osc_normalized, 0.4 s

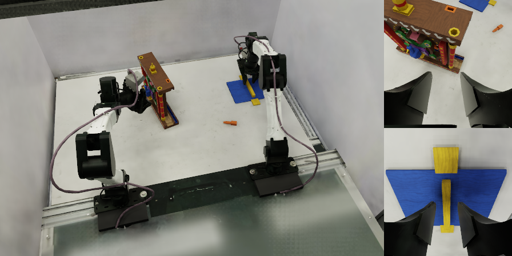R 499 -374 39, 25 0 -97, 1 -100 0, 38. L 322 151 207, 54 -77 -34, -82 -58 0, 50. Camera -595 162 1148, 61 -14 -78, -22 -98 0

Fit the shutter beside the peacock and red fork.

[0.007, 0.001, -0.026, 0.000, 0.000, 0.000, 0.07, 0.000, 0.000, 0.000, 0.000, 0.000, 0.000, -0.18]
